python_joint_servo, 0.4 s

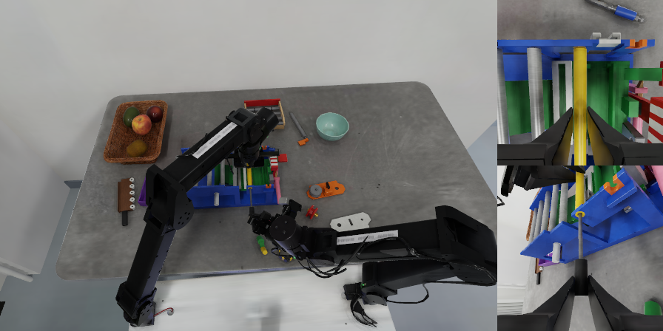R joints 68 73 27 16 26 75, 201 -8 123, 70 54 -47, -2 -64 -77, 14. L joints -44 130 128 -76 -9 -42, 372 -9 129, 24 0 -97, -3 -100 0, 13. Camera -134 23 865, 57 -4 -82, -8 -100 -1
right.servo_j([1.195, 1.271, 0.477, 0.271, 0.455, 1.314])
right.gripper.move(0.014)
left.servo_j([-0.774, 2.275, 2.229, -1.320, -0.154, -0.728])
left.gripper.move(0.013)

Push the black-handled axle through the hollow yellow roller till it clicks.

right.servo_j([1.150, 1.296, 0.489, 0.292, 0.415, 1.285])
right.gripper.move(0.000)
left.servo_j([-0.774, 2.275, 2.229, -1.320, -0.154, -0.727])
left.gripper.move(0.000)
